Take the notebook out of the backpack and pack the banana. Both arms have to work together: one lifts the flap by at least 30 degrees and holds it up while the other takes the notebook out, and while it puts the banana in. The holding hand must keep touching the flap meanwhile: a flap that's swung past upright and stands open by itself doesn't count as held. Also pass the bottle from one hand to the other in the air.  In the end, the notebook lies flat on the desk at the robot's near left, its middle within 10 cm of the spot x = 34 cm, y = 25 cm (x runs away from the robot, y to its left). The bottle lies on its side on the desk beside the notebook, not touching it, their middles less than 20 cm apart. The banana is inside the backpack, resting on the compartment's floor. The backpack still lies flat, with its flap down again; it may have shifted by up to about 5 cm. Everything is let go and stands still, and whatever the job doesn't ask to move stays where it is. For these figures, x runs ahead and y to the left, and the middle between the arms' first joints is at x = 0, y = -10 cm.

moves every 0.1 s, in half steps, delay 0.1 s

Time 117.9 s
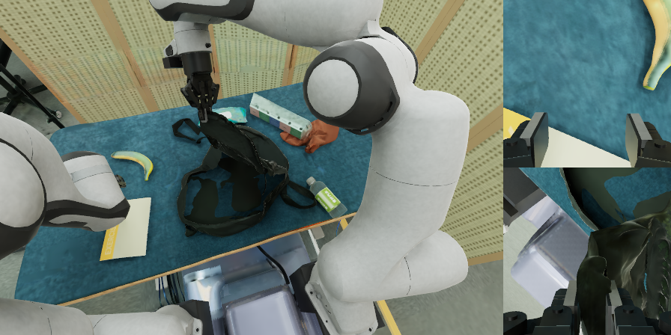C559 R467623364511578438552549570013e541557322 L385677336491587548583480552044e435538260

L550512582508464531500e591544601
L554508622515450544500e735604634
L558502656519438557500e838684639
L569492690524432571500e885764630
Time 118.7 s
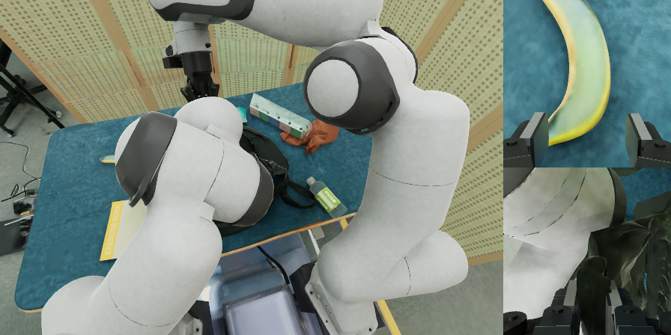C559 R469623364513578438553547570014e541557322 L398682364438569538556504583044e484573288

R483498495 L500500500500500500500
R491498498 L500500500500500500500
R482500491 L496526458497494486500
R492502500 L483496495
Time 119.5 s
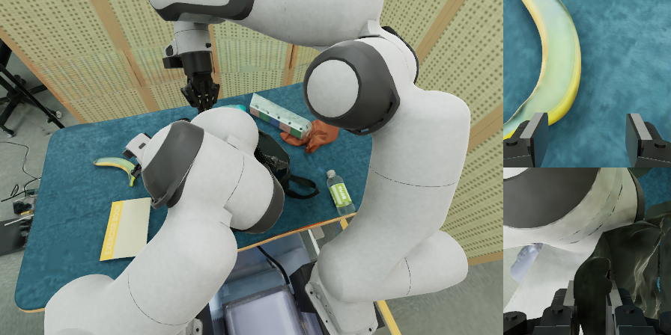C559 R467623363511577438552549570013e541557322 L396682362439570537552500585044e488576288

hold
hold
hold
hold
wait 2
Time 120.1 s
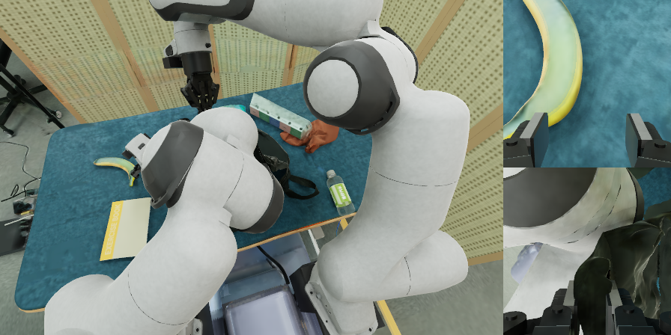C559 R467623364511578438552549570013e541557322 L396682362439570537552500585044e488576289

hold
hold
hold
hold
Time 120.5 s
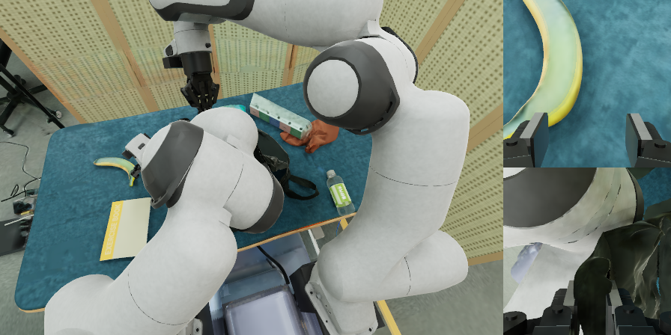C559 R467623364511578438552549570013e541557322 L396682362439570537552500585044e488576289

hold
hold
hold
hold
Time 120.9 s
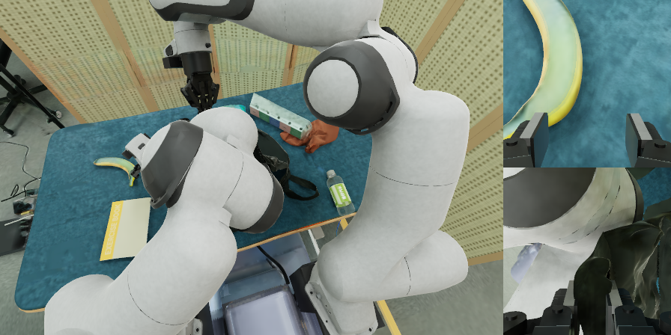C559 R467623364511578438552549570013e541557322 L396682362439570537552500585044e488577289

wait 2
L484504499502506502523
L469506498503510504523
L442512495505516507520
L433518499508520509512e547574501
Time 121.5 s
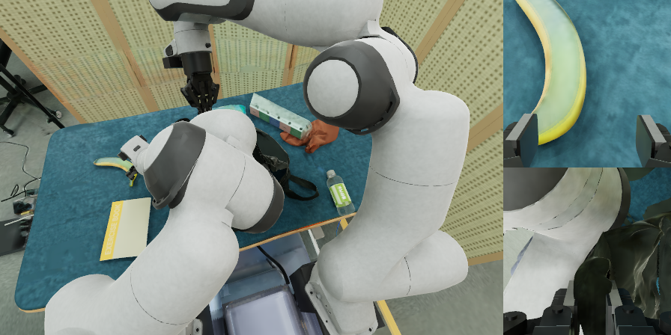C559 R467623364511578438552549570013e541557322 L390683362440568542558500582064e490581289

L438526508505516507500e544588508
L453532511503510506500
L472528526
L471522528
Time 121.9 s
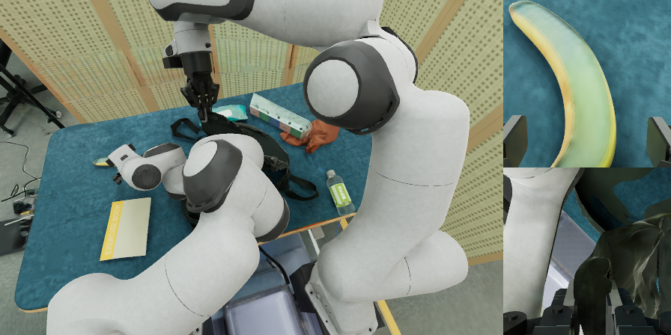C559 R467623364511578438552549570013e541557322 L380690364442564550565500576067e494594292

L468526526
L470532526e494562520
L476530523e504566511
L481526518
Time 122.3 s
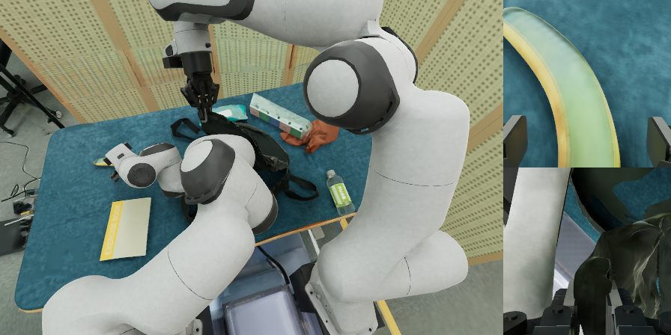C559 R467623364511578438552549570013e541557322 L373695369442565550565500576067e491600296

L492510512
L497498507
hold
hold
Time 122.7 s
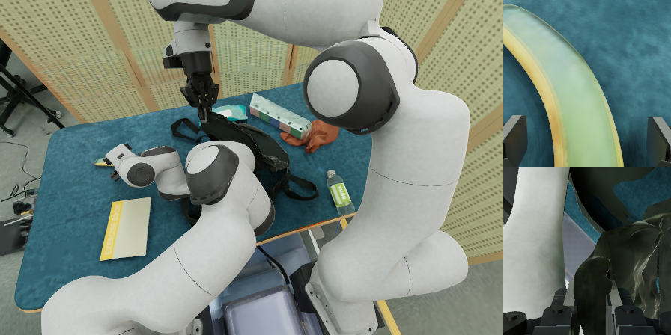C559 R467623364511578438552549570013e541557322 L372697370442564550565499576067e491605297

hold
hold
L502500500500500500460
L500500500500500500460
L500498500500500500460
